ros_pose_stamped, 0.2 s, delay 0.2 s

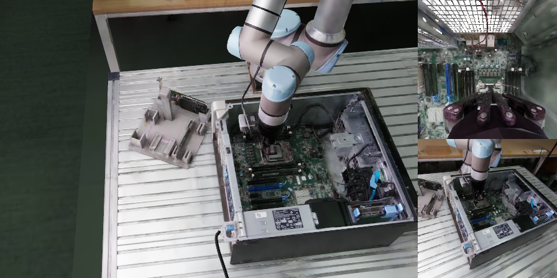R 334 -89 48, -1 1 -100, -100 1 1, 1. Camera 943 -330 1055, -55 6 -83, 11 99 0
pose: {position: {x: 0.3341, y: -0.0890, z: 0.0479}, orientation: {x: 0.705, y: -0.709, z: -0.005, w: 0.001}}
gripper: {position: 0.0006}

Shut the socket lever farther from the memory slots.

pose: {position: {x: 0.3343, y: -0.1357, z: 0.0905}, orientation: {x: 0.705, y: -0.710, z: -0.004, w: 0.001}}
gripper: {position: 0.0406}
